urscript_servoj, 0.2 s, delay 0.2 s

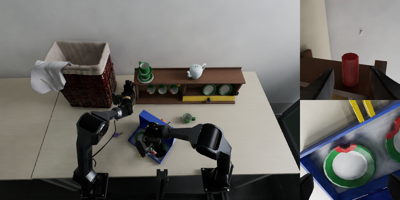R joints 63 112 -68 -5 56 -49, 165 -14 63, 5 -9 -99, 92 40 1, 92. L joints -30 117 -62 -42 -38 -65, 504 123 159, 95 -4 -30, 30 0 95, 44. Camera -158 4 998, 55 0 -83, -3 -100 -3
servoj([1.0982, 1.9495, -1.1810, -0.0802, 0.9704, -0.8638]) # right
rq_move(20) # right
servoj([-0.5184, 2.0439, -1.0780, -0.7258, -0.6572, -1.1380]) # left
rq_move(142) # left

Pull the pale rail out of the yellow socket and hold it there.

rq_move(22) # right
servoj([-0.4851, 2.1076, -1.1694, -0.7020, -0.6104, -1.1251]) # left
rq_move(143) # left
